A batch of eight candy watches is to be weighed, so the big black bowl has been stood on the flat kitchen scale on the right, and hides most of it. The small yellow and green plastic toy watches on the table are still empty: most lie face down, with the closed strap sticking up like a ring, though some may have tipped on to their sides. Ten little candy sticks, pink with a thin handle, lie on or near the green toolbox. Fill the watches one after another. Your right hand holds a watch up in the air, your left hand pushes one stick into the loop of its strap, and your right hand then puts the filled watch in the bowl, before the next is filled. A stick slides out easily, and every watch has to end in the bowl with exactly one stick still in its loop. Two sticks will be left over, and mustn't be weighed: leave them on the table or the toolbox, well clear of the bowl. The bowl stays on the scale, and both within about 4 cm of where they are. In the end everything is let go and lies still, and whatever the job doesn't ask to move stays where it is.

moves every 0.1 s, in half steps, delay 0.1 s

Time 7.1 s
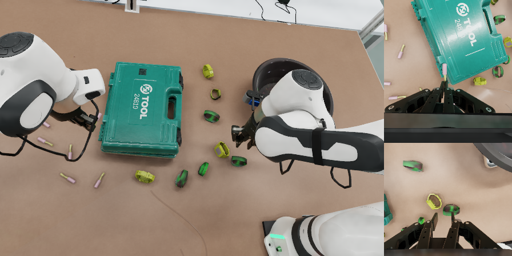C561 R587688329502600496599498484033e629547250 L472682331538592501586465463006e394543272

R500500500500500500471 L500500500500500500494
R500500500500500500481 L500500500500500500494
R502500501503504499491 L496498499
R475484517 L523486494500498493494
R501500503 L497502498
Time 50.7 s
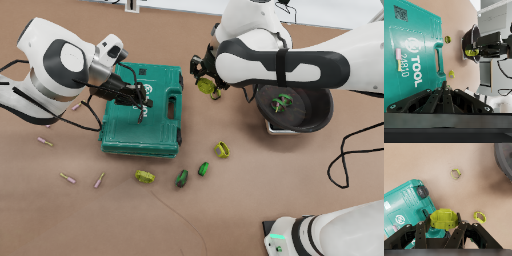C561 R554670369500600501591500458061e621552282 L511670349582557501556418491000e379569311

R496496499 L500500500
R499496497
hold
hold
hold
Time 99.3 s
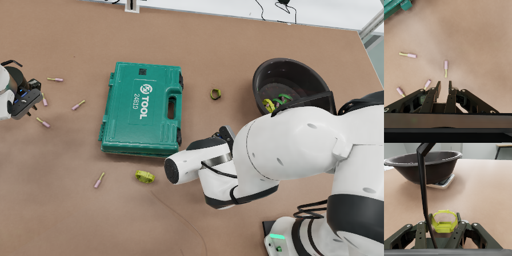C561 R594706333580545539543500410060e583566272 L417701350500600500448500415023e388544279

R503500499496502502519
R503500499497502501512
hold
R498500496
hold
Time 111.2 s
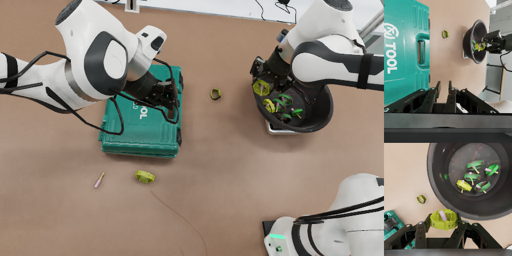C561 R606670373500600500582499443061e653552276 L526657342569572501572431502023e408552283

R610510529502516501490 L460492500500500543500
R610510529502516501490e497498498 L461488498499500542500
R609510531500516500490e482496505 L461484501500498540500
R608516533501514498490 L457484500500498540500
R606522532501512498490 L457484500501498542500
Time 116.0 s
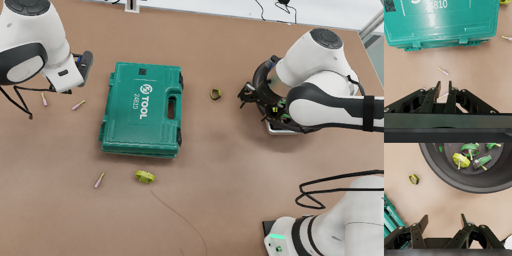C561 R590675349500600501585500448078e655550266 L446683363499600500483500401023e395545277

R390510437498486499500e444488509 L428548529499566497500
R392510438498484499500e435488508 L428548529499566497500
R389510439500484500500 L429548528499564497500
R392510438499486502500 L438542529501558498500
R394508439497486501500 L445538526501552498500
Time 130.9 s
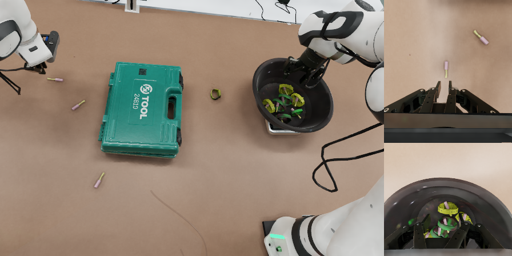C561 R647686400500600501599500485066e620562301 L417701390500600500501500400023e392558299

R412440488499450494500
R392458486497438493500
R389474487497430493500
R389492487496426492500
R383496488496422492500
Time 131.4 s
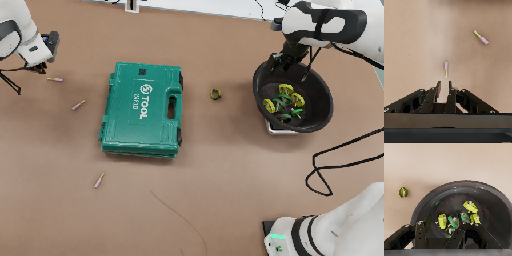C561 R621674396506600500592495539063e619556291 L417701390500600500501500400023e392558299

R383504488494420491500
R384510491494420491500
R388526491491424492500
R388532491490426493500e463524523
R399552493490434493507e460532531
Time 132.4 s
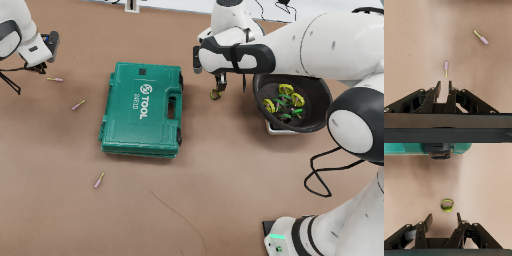C561 R573695390518598501498500600062e599567298 L417701390500600500501500400023e392558299

R498514503
R497506501
R496502499
hold
hold
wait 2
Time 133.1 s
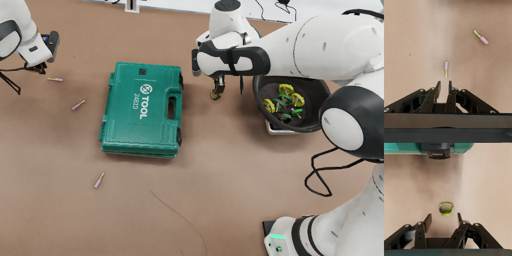C561 R572698391517599501497500600064e598569300 L417701390500600500501500400023e392558299

hold
hold
R503516499
R506532499
R509546501
R508548503
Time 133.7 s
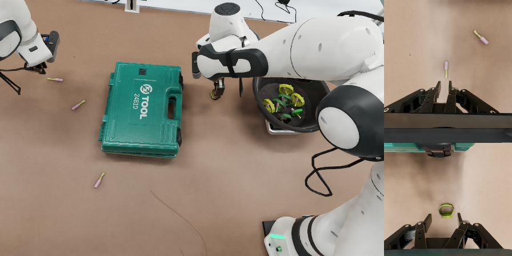C561 R573702391517599500497500600064e598570301 L417701390500600500501500400023e392558299

R506542502
R504540501
R504528501
R503520502
R502506501500500500460
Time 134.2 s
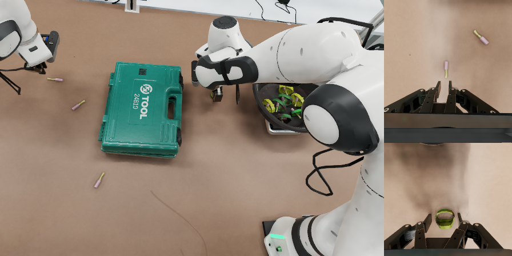C561 R575712391517599500497500600064e595575305 L417701390500600500501500400023e392558299

R499502502500500500460
R497500501500500500460
R500500500500500500460
R500500500500500500460
R500500500500500500460
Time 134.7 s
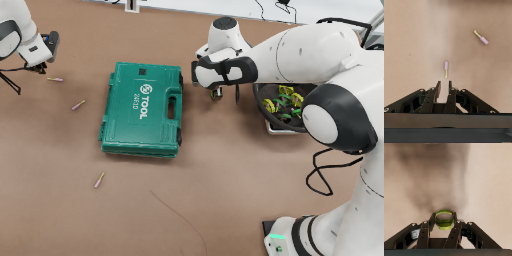C561 R575713391517599501497500600046e596575305 L417701390500600500501500400023e392558299

R500488500500500500460
R500474500
R497456498498498503490
R495446497497496505490
R483454496488492518490
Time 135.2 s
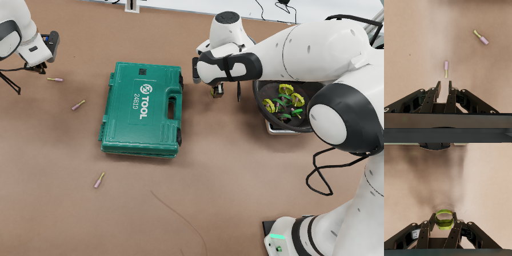C561 R574707391515599500496500600045e598573304 L417701390500600500501500400023e392558299

R473466494482486531490
R467478500477482542490
R462482496477480545490
R453488495478480548490
R456494497482482548490
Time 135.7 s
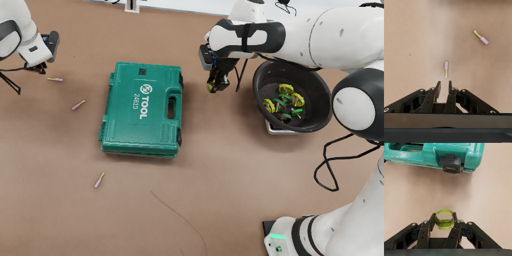C561 R566699390484597483479513597045e607571308 L417701390500600500501500400023e392558299

R458498499483482551490
R459496497483482551490
R458498499486484551490
R457504500489484550490
R458516499490486551490
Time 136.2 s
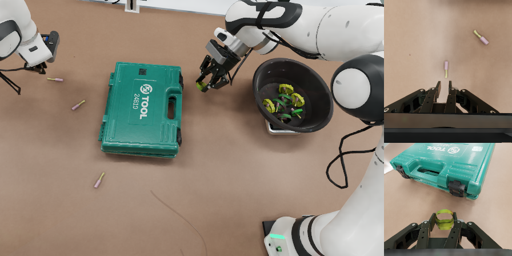C561 R555699388447577465457512590045e616579319 L417701390500600500501500400023e392558299

R460522500489488550490
R473530501492492538490
R483532501496494528490e526560536
R490522501499496512490e515532517
R497516501
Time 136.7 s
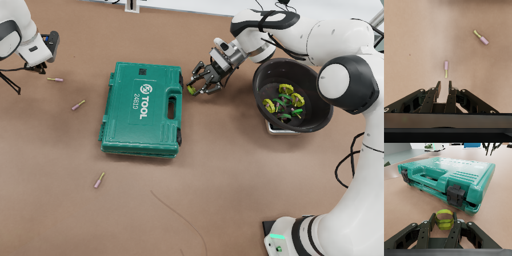C561 R548706388427552455448501585045e622594330 L417701390500600500501500400023e392558299

R502508501
R498506499
R500506500500500500518
R502504501500500500518
R500500500500500500518
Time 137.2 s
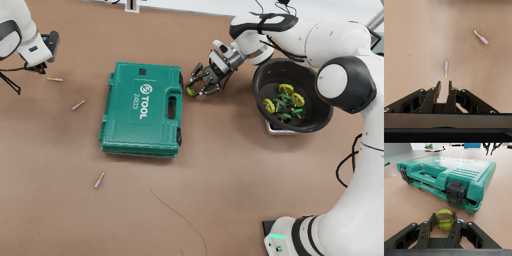C561 R548708388427552455448500585045e623596331 L417701390500600500501500400023e392558299

R500500500500500500518
R500500500500500500510
hold
hold
hold
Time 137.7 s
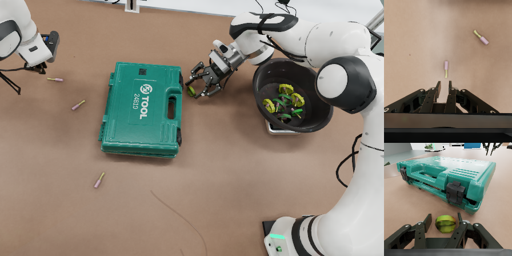C561 R548708388427552455448500585064e623596331 L417701390500600500501500400023e392558299

R500486500
R500470500
R501462498502500494500
R504468498504500491500
R504484498512500479500
R504494498518500469500
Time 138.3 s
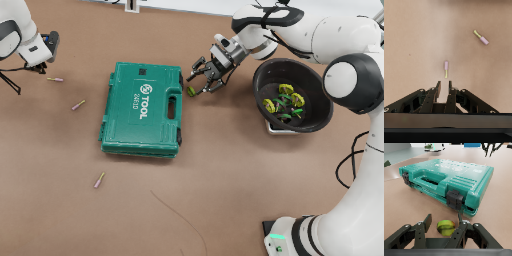C561 R548701389430556457448501585064e622590327 L417701390500600500501500400023e392558299

R504494498525498459500
R504492498527500455500
R509496501528500454500
R512498501528500454500
R512496503528500454500
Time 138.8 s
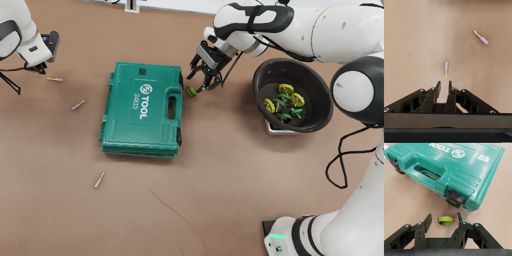C561 R549699389457586473447500585064e612576315 L417701390500600500501500400023e392558299

R512494503528500454500
R515494503527500455500
R516494505526502457500
R513494506521502468500
R511494505513500480500
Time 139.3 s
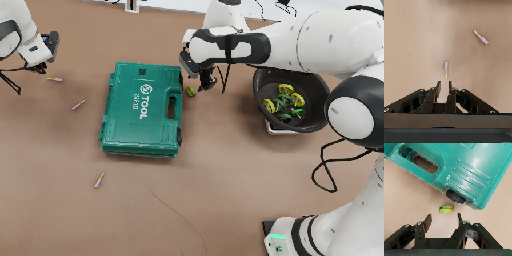C561 R551698390493600496448500585064e602571305 L417701390500600500501500400023e392558299

R509496504506500492500
R509498504
hold
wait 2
R497514498500492507500 L500518500
R492528497499484516500 L500536500
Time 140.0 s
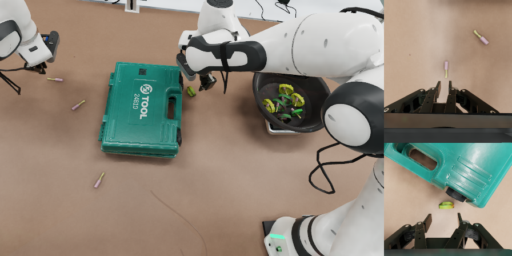C561 R552697391499600500447499584064e600571303 L417702390500600500501500400023e392559299

R492544497498486518500 L502550501
R494546501499492512500 L502548504
R488544499501496506500 L499534504
R488542499 L499524504
R496532502 L501514503
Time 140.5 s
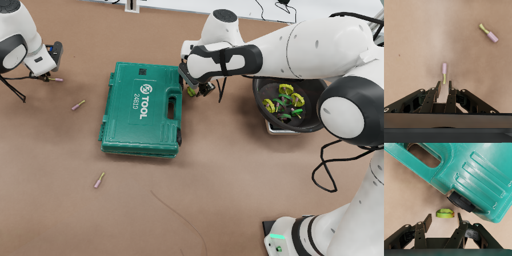C561 R551708390490599499440494580064e600573307 L417712390500600500501500400023e394564304

R496520502 L502508501
R496506502499500502460 L499504502499500502477
R496502502499500502460 L499500502499500502477
R499502502499500502460 L501500503500500500480
R497502501499500502460 L502500501500500500491
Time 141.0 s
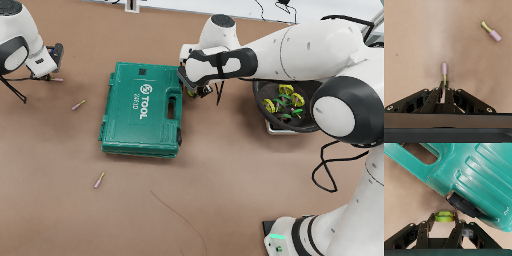C561 R550711390490599499440494580049e599575308 L417714390499600500501500400007e394565305

R498502499499500502460 L500502500500500500494
R498502499500500500460 L500502500500500500494
R498502499500500500460 L500500500500500500494
hold
R498494499 L500486500
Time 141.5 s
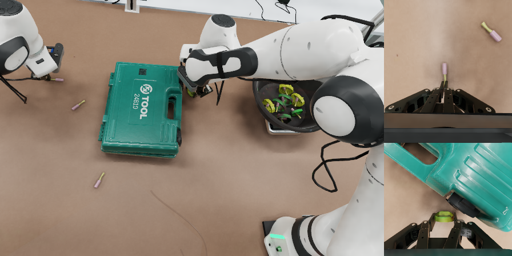C561 R550711390489599499440494580046e600575308 L417714390500600500501500400006e394564305

R500486500 L500474500
R500464500 L515448491499496497494
R503444499 L531432482498492492494
R504442493498512499490 L568432466498482484494
R505452489498524496490 L589440456498476477494
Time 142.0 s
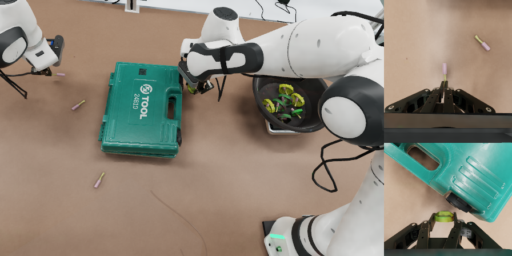C561 R550704390489599499441494581046e601572306 L422703389503600500506500400006e394559300

R502458482498542496490 L610456446497472472494
R501452477496558495490 L609460447494466470494
R504452472496564495490 L608464449492464466494
R506458473497566493490 L611462451490464465494
R505464474499566494490 L611462448487462462494
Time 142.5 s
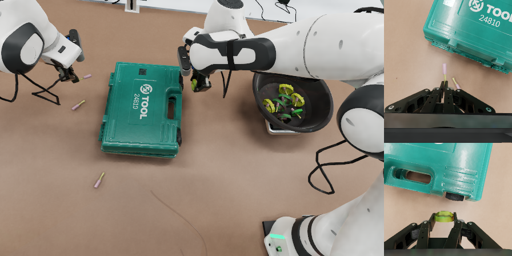C561 R550693385492600500485499599046e602566298 L451692376530596500535489407006e395553292

R503464473499566494490 L611460448485460461494
R505464474498568496490 L611460451482460459494
R505468474498568496490 L610462450477462459494
R505470474501568496490 L611462451474464456494
R504470472501568496490 L614462455473466458494e482514527
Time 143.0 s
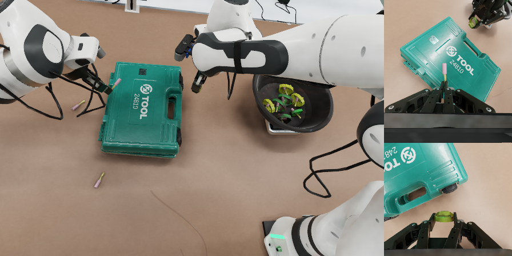C561 R550685379497600502547500588046e604560290 L480682363561579501557457430006e394552290

R504468472502566497490 L612464454470468459494e481520536
R506468473502566497490 L611462456470470459494
R506468473503568495490 L611462456469474460494
R504470472503568495490 L613460452468478462494
R505468470504566498490 L611460456468482465494
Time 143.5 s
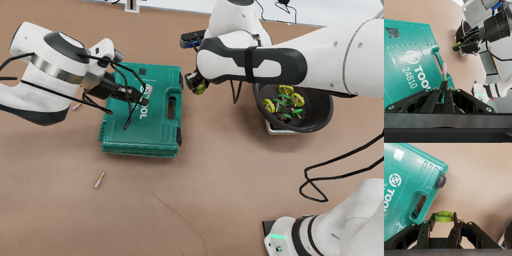C561 R550677372501600503591497542046e608555283 L510672350586552501549420465006e392558298

R505466470504566498490 L608462456470484466494
R508464467505566496490 L613466460472486470494
R506464466505566496490 L618470463473488472494
R505466467506554499490 L606482481480492480494
R507468471506542499490 L593490497486494486494e554546516
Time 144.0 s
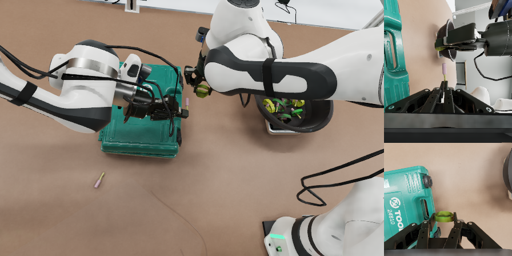C561 R551669363506600504598495482046e616551277 L540663339596526501526404495006e397569308

R506478480504526498490 L563498510491496492494e543532507
R504484486501514498490 L544502510
R503494495500508500490 L515502510
R504496498 L504498505
hold
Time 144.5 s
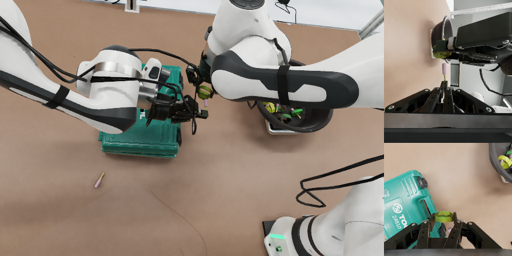C561 R551665360507600505593495464046e620550274 L552663340598521502521402501006e405576310

hold
hold
hold
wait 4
L499500509
L498502518
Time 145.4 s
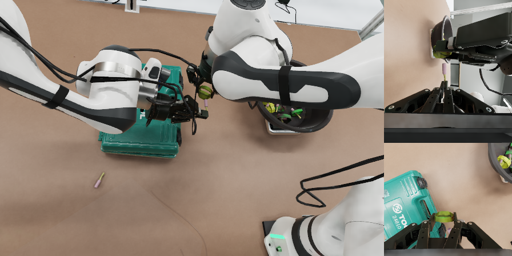C561 R551665360507600505593495464046e621550273 L552662340598521502521402501006e405576310

L499502531
L501504534
L504502538
L503502535
L505504529
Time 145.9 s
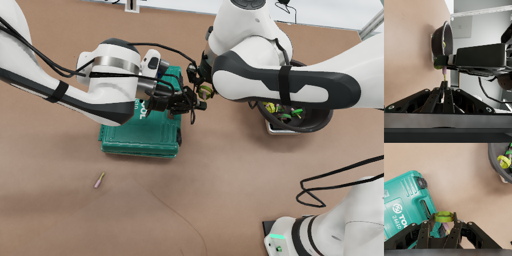C561 R551665360507600505593495464046e621550273 L551662348598521503521402501006e405578311

L503508524
L503508517
L504506512
L505506503500502500517
L504510501500502500517
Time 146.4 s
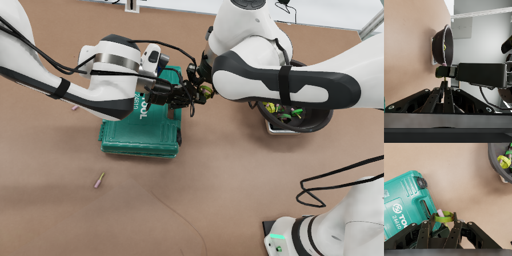C561 R551665360507600505593495464046e621550273 L551663353598521502521402501006e405580312

L502508501501500498516
L503504502501500498507
hold
hold
hold
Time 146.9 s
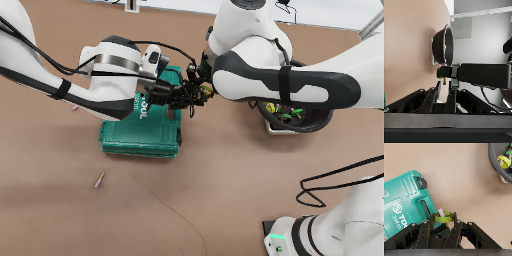C561 R551665360507600505593495464046e621550273 L551664353598521502521402501023e406580312

hold
L495500497
L488500490
R509502504500498500490 L471494479
R521502509 L457486471
R547506519500492500490 L453484474501500510500
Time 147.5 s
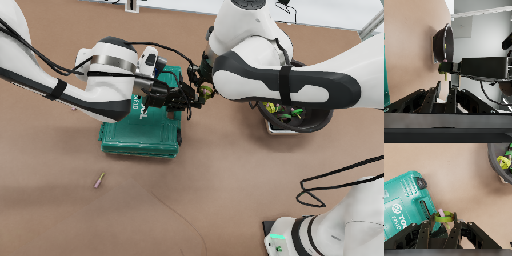C561 R553665360507600505593495464046e622549273 L548664350598521502521402501023e404578311

R566506527500488500490 L456488476498500521500
R590510538499482502490 L459486478498500532500
R601512543499478502490 L455486477499500538500
R609514546499474502490 L451488484500500540540
R606514543500472500490 L455490485500502540540
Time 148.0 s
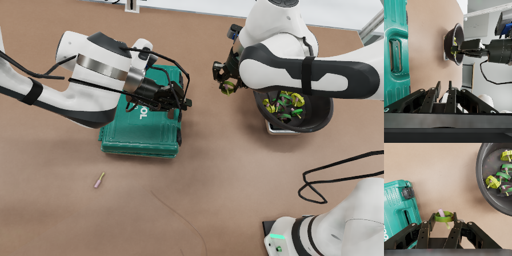C561 R574668369506600506598495479046e628549274 L536660345590543503543410501024e402564302

R604514542500470500490 L457494489497502541540
R606514543500468500490 L456492490497500541540
R607514544499470502490 L455492492499500542540
R606516546499470502490 L457490493499500542534
R602522548500470500490 L457492496499500542524
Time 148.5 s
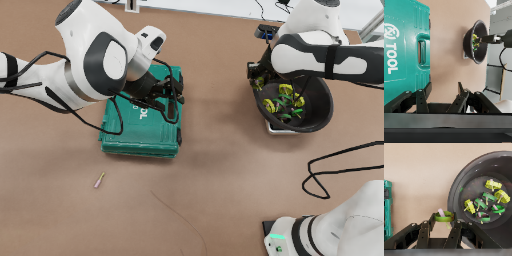C561 R603671380505600507600495507046e631549276 L526657342569572501572431501070e407552284

R601526547502472501490 L457490500499498542514
R594542543501476503490 L460486500499498542505
R588556541499480502490 L460486500500500540500
R557574530500484500490 L457486500500500540500
R529584521500488500490 L457484500500498540500
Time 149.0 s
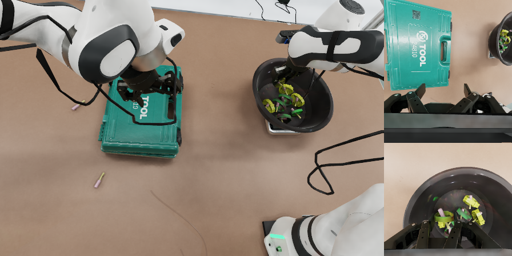C561 R629681390503600508596495529046e626553286 L515655341538592500592462502090e410550278

R506586509 L456482502500498540500
R503582507 L455482504500500540500
R497558505 L457484503500500533500
R495540504 L464482500500500526500
R498518503 L474488500500500514500
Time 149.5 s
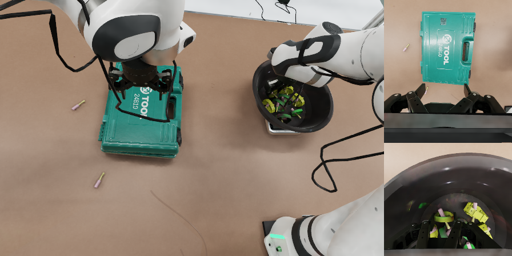C561 R631701392503600508594495533046e618560299 L503651341506600500600494502090e414552278

R499514504 L482492502499500509500
R498510503 L492498502
R498510503
R499506502500500500514
R499502502502500501510
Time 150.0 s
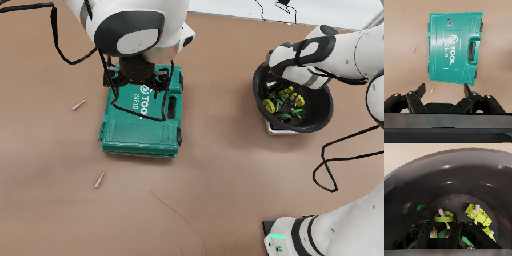C561 R631703392502600508594495533046e617562301 L500649341500600499600500502090e414552278

R499502502502500501510
hold
hold
hold
hold
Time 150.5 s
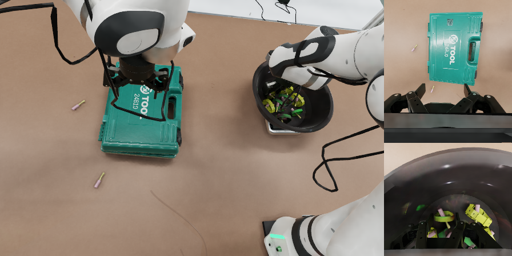C561 R631703392502600509594495533055e618562301 L500649341500600499600500502090e414552278

R499486502
R499470502
R502430497
R506402492
R519382467494502501535
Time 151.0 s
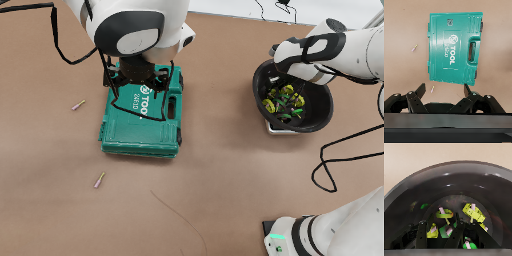C561 R631694393502600510594495533055e621558295 L500649341500600499600500502090e414552278

R533382450491502499535
R549392434490500501532
R550400428490500501523
R551418426493500500513
R550428432494500498500
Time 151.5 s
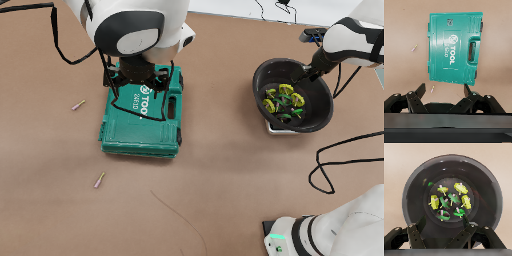C561 R641665379500600503594499533088e641549272 L500649341500600499600500502090e414552278

R531454449
R521474468
R505494489
R501500496
hold
